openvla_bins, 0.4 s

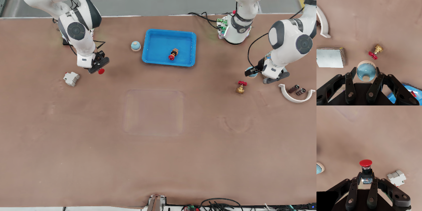R -356 -230 1080, -10 18 98, -76 62 -19, 35. L 518 -184 1042, -6 13 99, -93 36 -10, 65. Camera 1039, -2 -34 -94

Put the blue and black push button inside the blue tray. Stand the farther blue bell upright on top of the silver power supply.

191 79 149 128 121 107 1 208 109 140 128 128 128 77
